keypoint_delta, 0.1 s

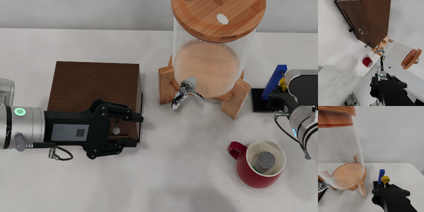R 255 651 353, 3 66 75, 100 -1 -4, 10. L -45 521 214, 86 48 18, 25 -70 67, 37. Camera 768, 0 90 44, 100 0 0

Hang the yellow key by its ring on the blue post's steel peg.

R499500507510500500489500501 L500500500501497503499503497
